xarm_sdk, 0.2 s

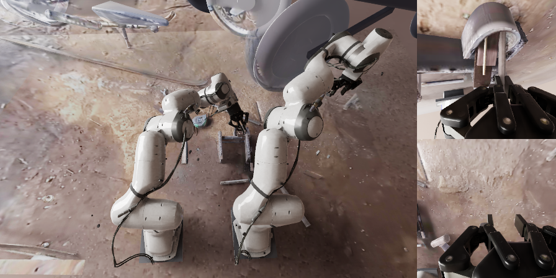R 562 -669 344, 0 1 -100, -3 -100 -1, 46. L 498 -226 105, -64 -45 -62, 38 -89 25, 12. Camera -164 11 1269, 46 -2 -89, -4 -100 1
right.set_servo_cartesian([562.5, -668.5, 343.9, -179.7, 0.2, -1.6])
right.set_gripper_position(437)
left.set_servo_cartesian([497.6, -225.7, 104.8, 158.4, 48.0, 6.9])
left.set_gripper_position(112)

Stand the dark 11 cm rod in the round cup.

right.set_servo_cartesian([562.6, -668.3, 343.9, -179.7, 0.3, -1.7])
left.set_servo_cartesian([497.6, -225.7, 104.8, 158.4, 48.1, 6.9])
left.set_gripper_position(258)
